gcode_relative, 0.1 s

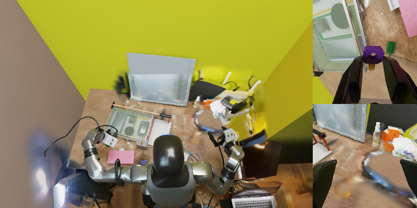R 232 -273 191, 88 37 -30, 37 -93 -4, 82. L 237 327 133, 25 -17 -95, -83 47 -31, 25. Camera -143 41 1156, 50 1 -87, -3 -100 -2

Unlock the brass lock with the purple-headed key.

T2 G91 G1 X-0.2 Y-6.5 Z0.1 A-1.7 B0.5 C0.4 S0.0
